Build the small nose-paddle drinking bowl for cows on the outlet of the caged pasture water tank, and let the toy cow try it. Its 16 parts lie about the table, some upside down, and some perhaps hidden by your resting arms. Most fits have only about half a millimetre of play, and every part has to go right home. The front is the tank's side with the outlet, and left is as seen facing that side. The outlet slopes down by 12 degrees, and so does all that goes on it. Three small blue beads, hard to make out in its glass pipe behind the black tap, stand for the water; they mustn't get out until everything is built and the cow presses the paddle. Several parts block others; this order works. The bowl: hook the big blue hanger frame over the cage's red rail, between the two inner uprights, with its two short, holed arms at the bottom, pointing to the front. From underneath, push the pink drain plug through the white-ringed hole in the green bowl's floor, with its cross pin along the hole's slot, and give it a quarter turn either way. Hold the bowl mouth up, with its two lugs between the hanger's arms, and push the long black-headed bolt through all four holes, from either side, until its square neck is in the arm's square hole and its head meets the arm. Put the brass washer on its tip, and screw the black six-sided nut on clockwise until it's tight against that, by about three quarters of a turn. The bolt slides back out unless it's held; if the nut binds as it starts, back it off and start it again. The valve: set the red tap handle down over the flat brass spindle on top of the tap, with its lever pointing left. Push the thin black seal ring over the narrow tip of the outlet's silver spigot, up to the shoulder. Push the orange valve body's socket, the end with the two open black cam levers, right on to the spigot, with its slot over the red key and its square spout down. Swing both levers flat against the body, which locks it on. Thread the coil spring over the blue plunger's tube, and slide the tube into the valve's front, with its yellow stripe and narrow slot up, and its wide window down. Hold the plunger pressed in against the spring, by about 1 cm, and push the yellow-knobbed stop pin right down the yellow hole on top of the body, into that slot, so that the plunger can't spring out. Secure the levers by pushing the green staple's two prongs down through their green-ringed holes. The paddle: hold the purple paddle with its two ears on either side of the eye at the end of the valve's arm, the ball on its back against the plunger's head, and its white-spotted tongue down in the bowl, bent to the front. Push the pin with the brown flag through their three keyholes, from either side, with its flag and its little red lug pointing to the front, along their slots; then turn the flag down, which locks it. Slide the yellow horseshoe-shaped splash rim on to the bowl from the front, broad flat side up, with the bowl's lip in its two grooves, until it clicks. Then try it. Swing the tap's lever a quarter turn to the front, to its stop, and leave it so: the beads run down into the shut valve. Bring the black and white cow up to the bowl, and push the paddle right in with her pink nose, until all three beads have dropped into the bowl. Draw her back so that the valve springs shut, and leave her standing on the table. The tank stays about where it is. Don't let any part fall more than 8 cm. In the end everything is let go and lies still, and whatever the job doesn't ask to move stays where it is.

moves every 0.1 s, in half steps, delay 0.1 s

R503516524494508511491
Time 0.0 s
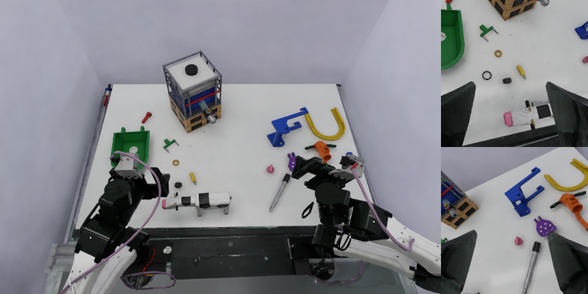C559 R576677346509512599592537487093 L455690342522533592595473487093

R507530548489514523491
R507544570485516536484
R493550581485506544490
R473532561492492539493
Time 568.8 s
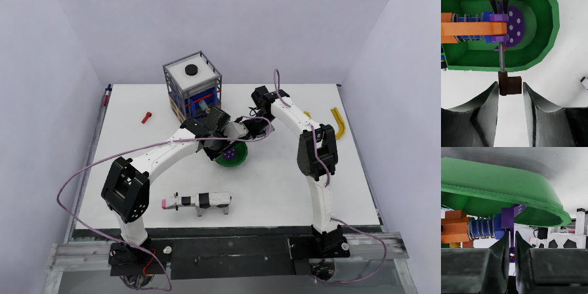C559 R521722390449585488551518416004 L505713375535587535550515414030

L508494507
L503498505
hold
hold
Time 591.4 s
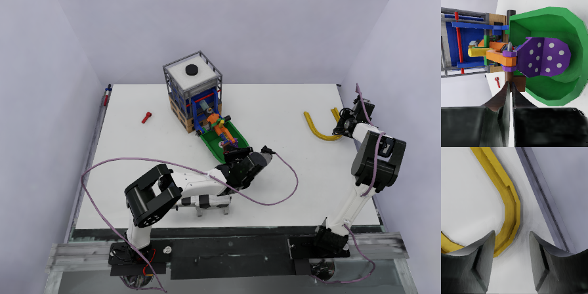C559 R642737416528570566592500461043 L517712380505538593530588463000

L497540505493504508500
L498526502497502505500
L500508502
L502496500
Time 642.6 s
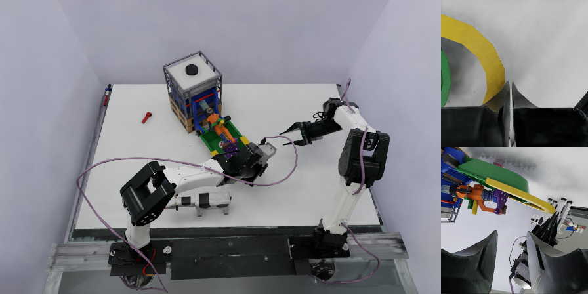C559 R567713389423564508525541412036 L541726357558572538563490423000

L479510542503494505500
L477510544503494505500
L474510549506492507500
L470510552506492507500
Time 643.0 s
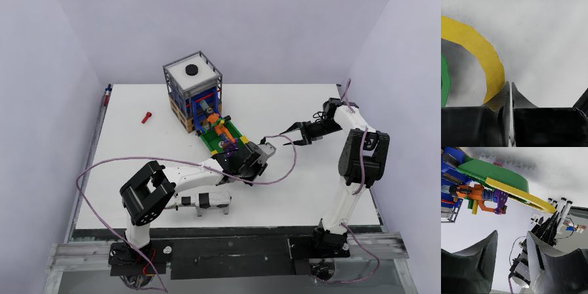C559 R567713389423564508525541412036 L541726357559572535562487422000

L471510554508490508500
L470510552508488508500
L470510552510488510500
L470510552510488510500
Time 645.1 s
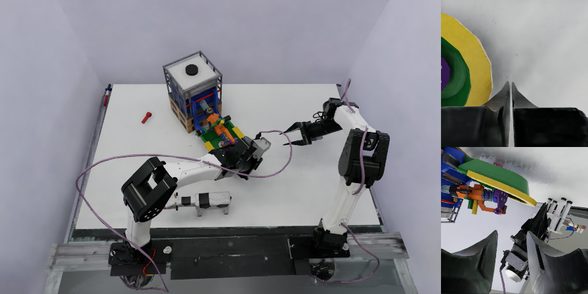C559 R567713389423564508525541412036 L537728364554574540566493425000

L500492502
L500494502
L500494502
L500494502
L500494502
L500494502
L500494502
L500494502
L500496502
hold
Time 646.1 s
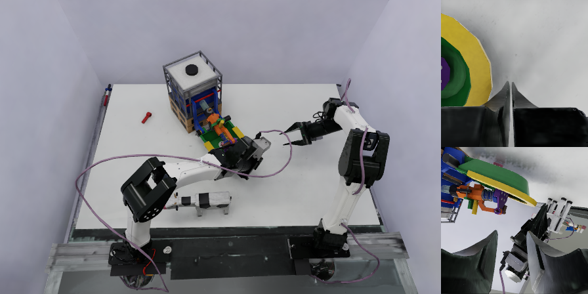C559 R567713389423564508525541412036 L537727364554573541566493425000

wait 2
L496502509500500498500
L491502514
L486502521499502496500
L483502526
L480502529
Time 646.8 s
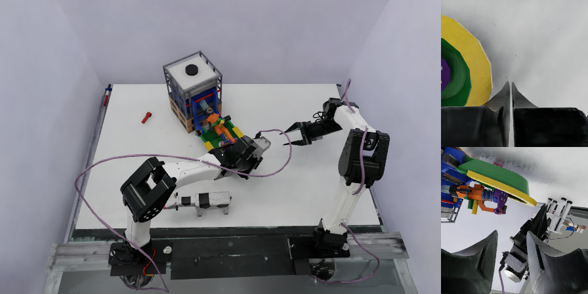C559 R567713389423564508525541412036 L536727365556573540566491425000

L479504527502500500500
L484504520
L485504518502500502500
L484504520
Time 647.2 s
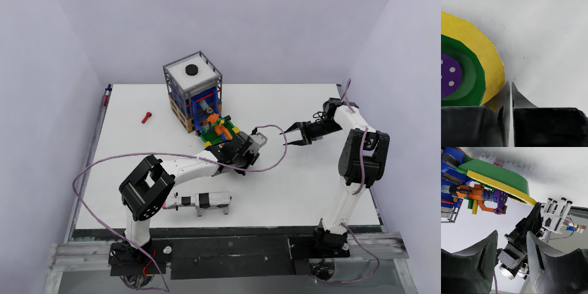C559 R567713389423564508525541412036 L535727368556572541566491425000

L481506525503498503500
L479504527505496503500
L476504532505496505500
L475504534505494505500
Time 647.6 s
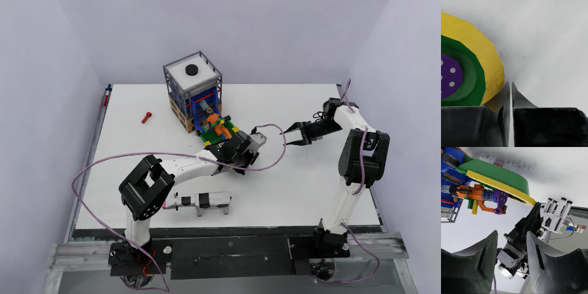C559 R567713389423564508525541412036 L534727368556572540566490425000

L471504537507494505500
L474504532505494505500
L478504529505496505500
L483506524505496505500
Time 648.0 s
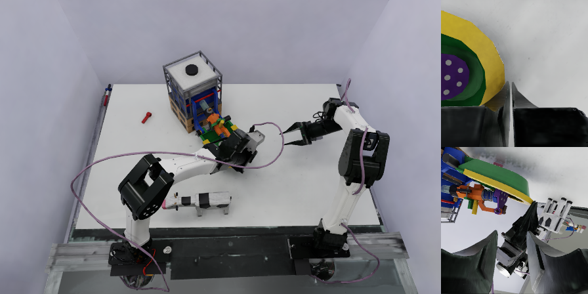C559 R567713389423564508525541412036 L533727370556572541566490426000

L484506522505496505500
L482506522505496505500
L482506522505496505500
L484506522505496505500
L484504520505496505500
L484504520505496505500
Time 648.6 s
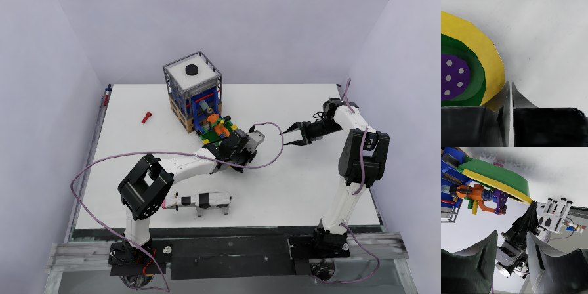C559 R567713389423564508525541412036 L533727370556572540566491425000

L486504520503494503500
L486504520503494503500
L486504520503494503500
L487504517503494503500
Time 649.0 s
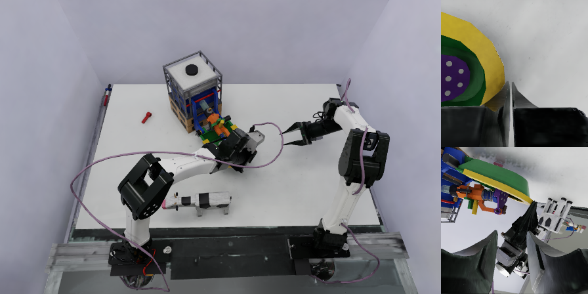C559 R567713389423564508525541412036 L533727370557572540565491424000

L487504517505494505500
L487504517505494505500
L487504517505494505500
L487504517505492505500
L487504517505494505500
L487504517505494505500
L487504517505492505500
L497504505502496502500
L506502490500500500500
L511498483
L514494479498500502500
L513470477
L513444475
L485436470498494500514
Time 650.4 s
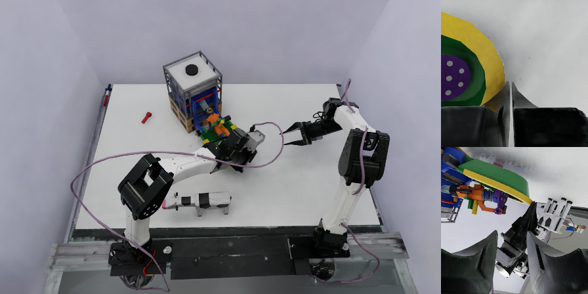C559 R567713389423564508525541412036 L533725371555573540566492425000

L457434464495488497506
L454450459493490495506
L446478449486492493500
L443510439477492491505
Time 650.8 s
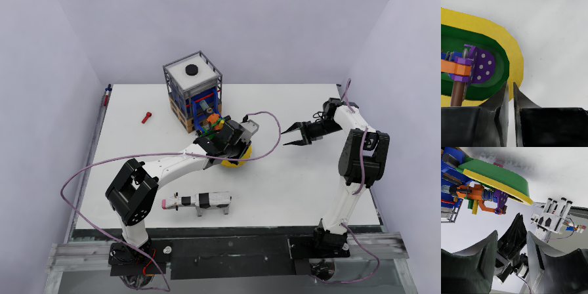C559 R567713389423564508525541412036 L524712375552568552573496432004

L432530435473492490505
L460522439475496487500
L469508454480498482505
L473508463481500478505
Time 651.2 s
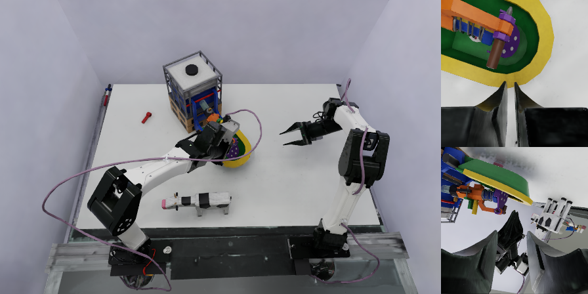C559 R567713389423564508525541412036 L510714374546570555580494441008

L460518468480500476500
L479516468481502478500
L490510474484506475505
L493510479488508472505
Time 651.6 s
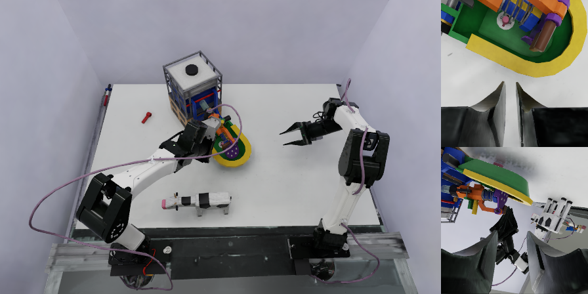C559 R567713389423564508525541412036 L497716377543569558586490449012

L480518484487506470500
L492516481488508474500
L499510486492510473500
L502510491493514471500
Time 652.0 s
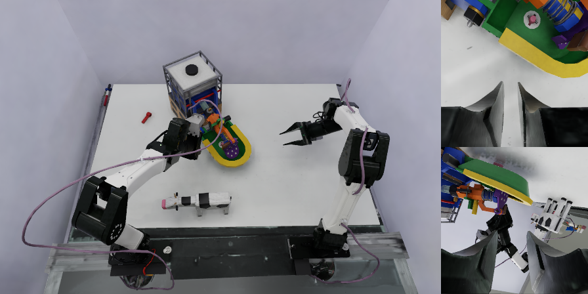C559 R567713389423564508525541412036 L486718382541567561589484457015

L489516496493512471500
L500512492494512473500
L507512494496516474508
L509518496498518474508
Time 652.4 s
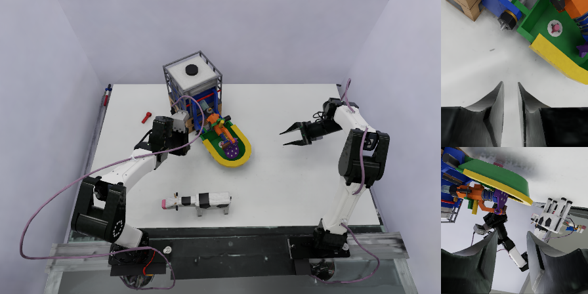C559 R567713389423564508525541412036 L475719387541564566591479463018

L497524505500518471506
L505528497496516474500
L510532500497520476500
L513528503501522475500
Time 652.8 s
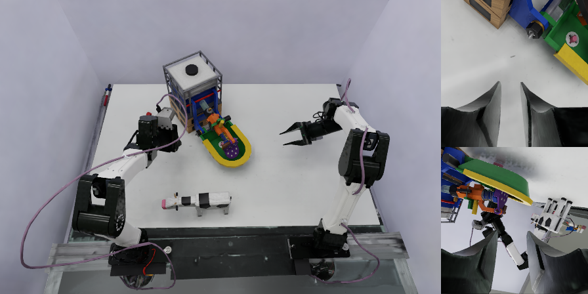C559 R567713389423564508525541412036 L465721393540559570592476467023

L503528512505522474500
L511528502501520477500
L515526503505524478508
L516522509507526478508
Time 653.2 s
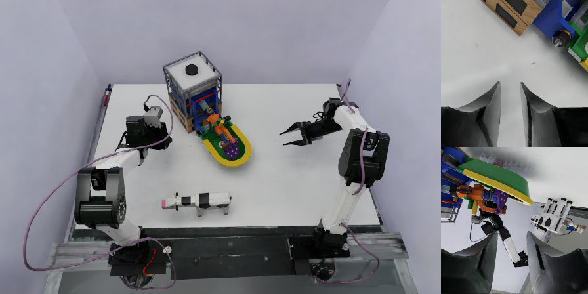C559 R567713389423564508525541412036 L455724398539554574592475470025

L504526518512526479506
L514524507508524480500
L517516513512526481500
L520510518516528482500
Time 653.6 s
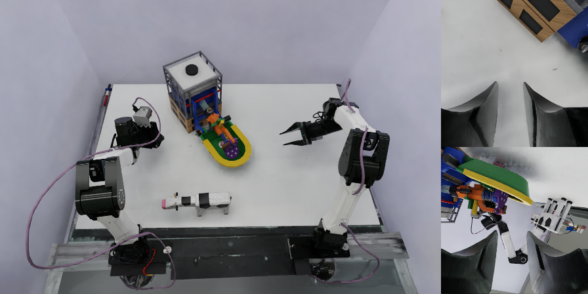C559 R567713389423564508525541412036 L445728404539549578592475470031

L508514525521528483500
L515512519515528484500
L514502526522530487500
L516492533526532490500
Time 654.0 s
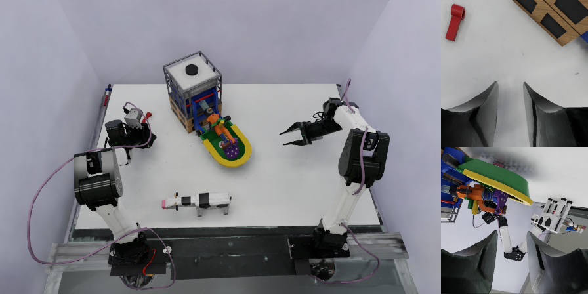C559 R567713389423564508525541412036 L436732408538543582592476469031

L505496542531532493500
L518502527523530491500
L518502527525532494500
L519500531530534497500
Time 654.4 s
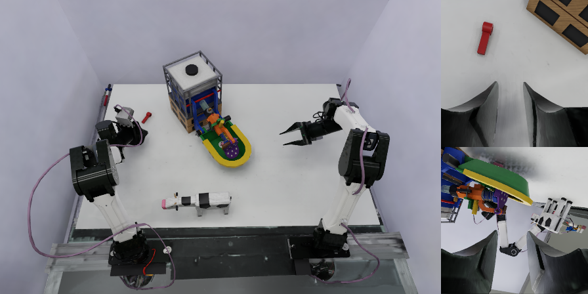C559 R567713389423564508525541412036 L426734414537534586593483467031

L509500539533534501500
L506508536533534503500
L517508529530534504500
L532502526528536504500
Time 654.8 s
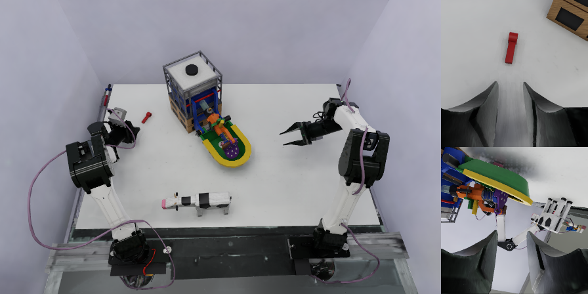C559 R567713389423564508525541412036 L415736421537524590593494464031

L543500519523534503500
L554498511518534500500
L563506508512532497500
L571514507507532494500
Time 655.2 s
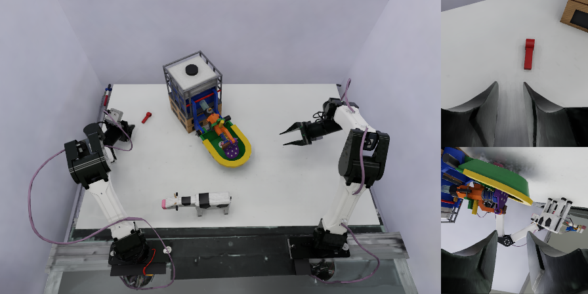C559 R567713389423564508525541412036 L411736425537516591592504462031

L575518508503532493500
L577524505500530492500
L579524505498530490500
L579524505498530490500
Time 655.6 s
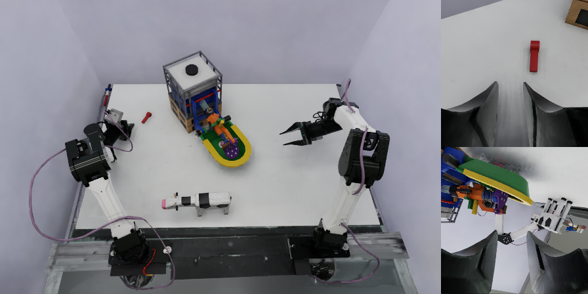C559 R567713389423564508525541412036 L410737427538514592592507461031

L579524503498530490500
L578520499496530491500
L581516494496530491500
L581514494495530489500
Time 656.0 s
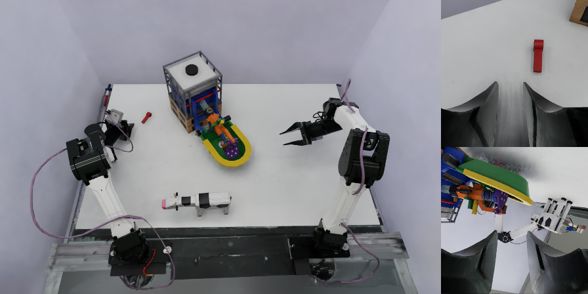C559 R567713389423564508525541412036 L410738428537513592592508461031

L580512492495530489500
L580514492495530489500
L576514491493528489500
L559510491494522491500
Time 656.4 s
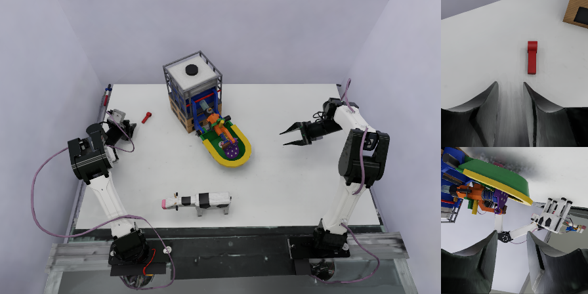C559 R567713389423564508525541412036 L416739428543513589589507455031

L535504492496516493500
L513502493497508495500
L503502495
L497504497
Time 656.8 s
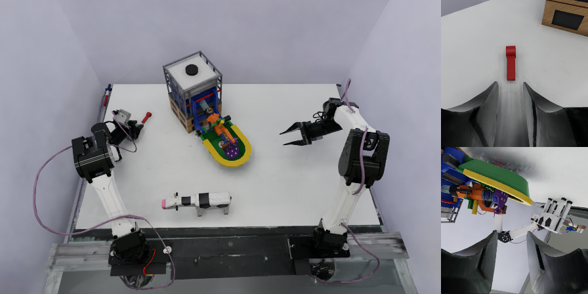C559 R567713389423564508525541412036 L421739428550512586586504449031

L495504497
L494504499
L496504499
hold
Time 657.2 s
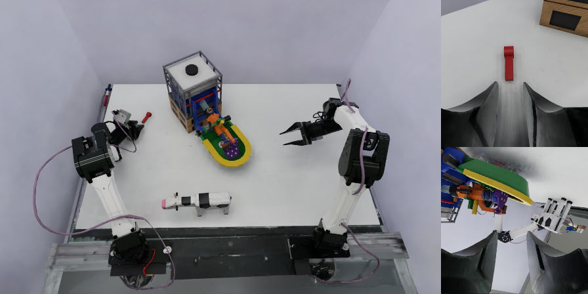C559 R567713389423564508525541412036 L421739428551512585586503449031

hold
hold
hold
hold
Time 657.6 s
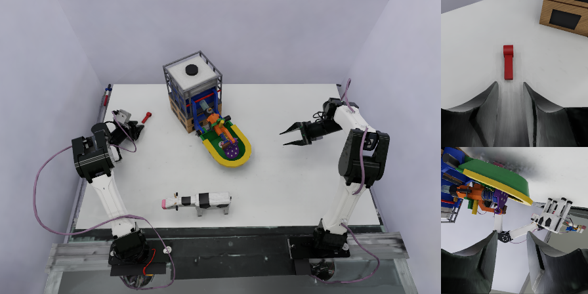C559 R567713389423564508525541412036 L421740427551513585586502449031

L503504512498498498500
L505508521495500497500
L503508524
L505510523495498497500
L512512518495498495500
L514510515
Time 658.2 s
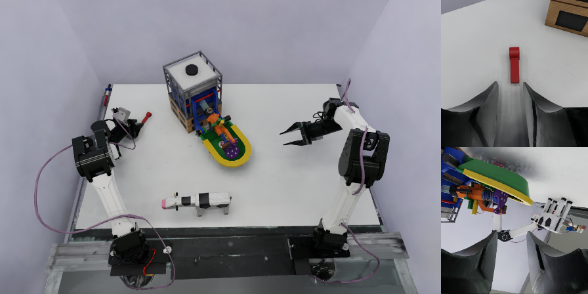C559 R567713389423564508525541412036 L420741431550514585586501449031

L514508517
L512506518
L510502516
L512504516
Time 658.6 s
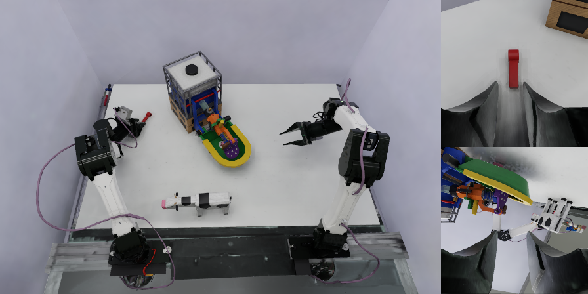C559 R567713389423564508525541412036 L421741433550514585586500449031

L512504516
L511504514
L508504510
L508502507
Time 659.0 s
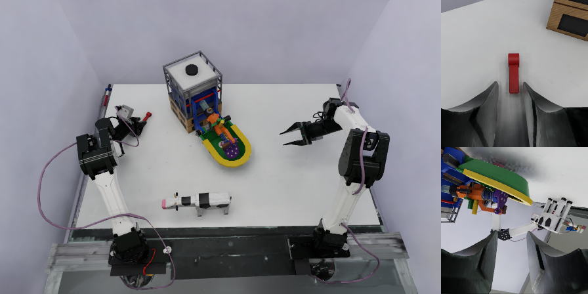C559 R567713389423564508525541412036 L423742434550514585586500449031

L505500505
L505500505
L505500505
L505500505
L503500503
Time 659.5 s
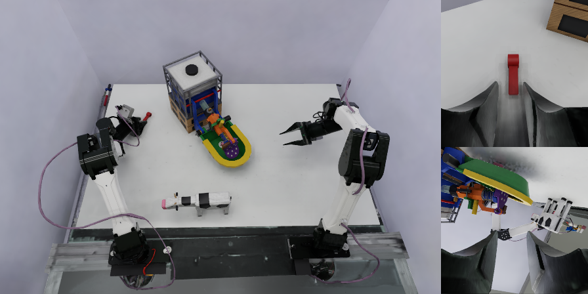C559 R567713389423564508525541412036 L423742435550514585586499450031

hold
hold
hold
L500500500500500500469
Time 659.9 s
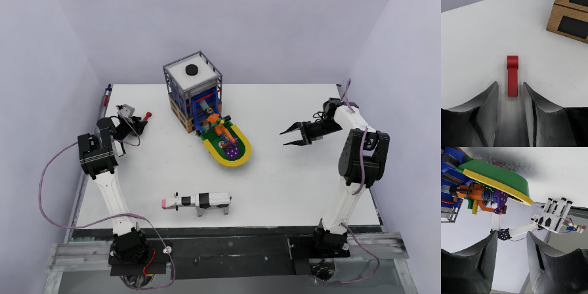C559 R567713389423564508525541412036 L423742435550514585586499450031

L500500500500500500469
L500500500500500500481
L500502500500500500489
L500500500500500500489
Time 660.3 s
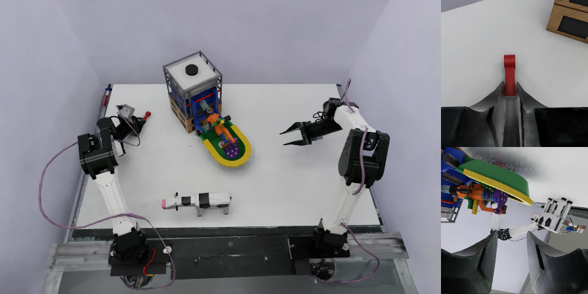C559 R567713389423564508525541412036 L423742435550514586586499450012

L500500500500500502489
L500490498
L500478498
L500454498
L500432498
L500432498
L500436500
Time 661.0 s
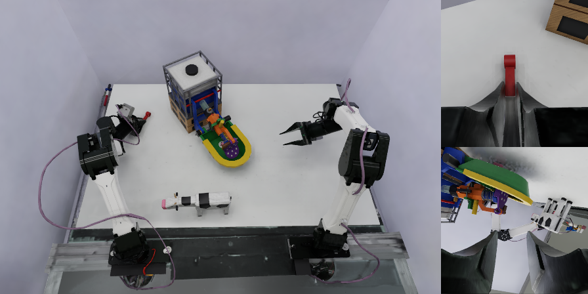C559 R567713389423564508525541412036 L423740435550516585586497450012

L500448500507502503490
L500464500
L500466500505502503490
L500462500507502503490
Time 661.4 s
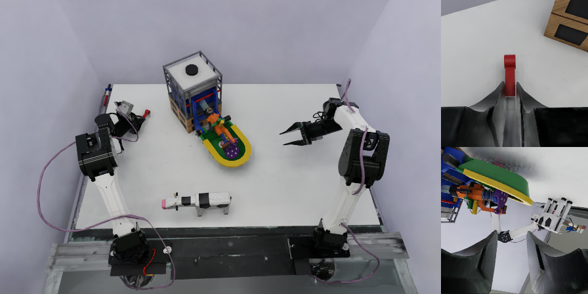C559 R567713389423564508525541412036 L423738435550516585586496450012

L500462502507502503490
L500464502509502504490
L500478500505502503490
hold
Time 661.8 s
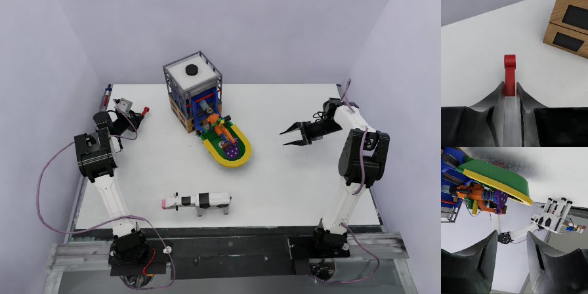C559 R567713389423564508525541412036 L423732435550514586587499450012

L502508498
L502510498
L502510498
L502510498
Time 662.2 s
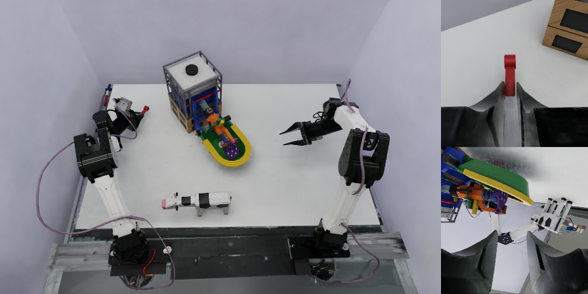C559 R567713389423564508525541412036 L423732435550514585586500449012

L500510498
L500508498
L500508498
L500508498
L500508498
L520494479508506508490
L538482461516512517490
L542478458516514519490
L551444460530518526490
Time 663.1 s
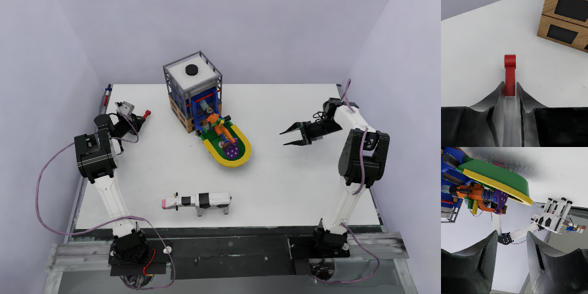C559 R567713389423564508525541412036 L427737429553518583584500446012

L553420464540522532490
L543430470535518527490
L548432467538520531490
L551436462540520532490
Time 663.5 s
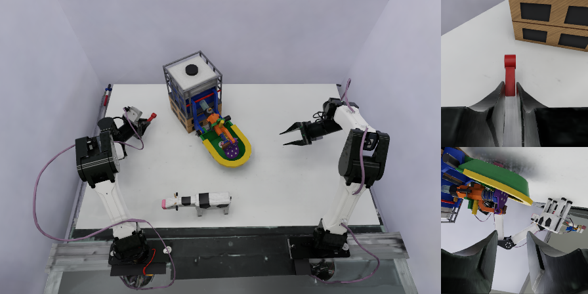C559 R567713389423564508525541412036 L433729424558513580578518440012

L560442448542522534490
L566434446547524537490
L565428453551524536490
L563430453551524538490
